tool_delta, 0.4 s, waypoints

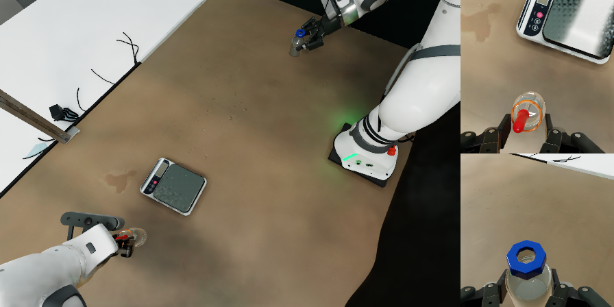R 285 665 776, -77 63 -7, -9 0 100, 55. L -302 647 1, 3 98 22, 99 -1 -12, 46. Camera 762, 0 93 38, 100 0 0

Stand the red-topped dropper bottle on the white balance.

R566391577518501485460 L500500500500501500499
